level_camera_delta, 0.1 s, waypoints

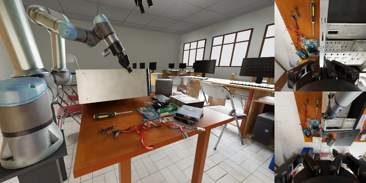R 50 -287 660, 38 91 19, -40 -3 92, 82. L -49 30 677, 49 87 3, -37 17 91, 16. Camera 271, 0 24 97, 100 0 0

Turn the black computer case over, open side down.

R500500500500500499501 L500447492484500493485
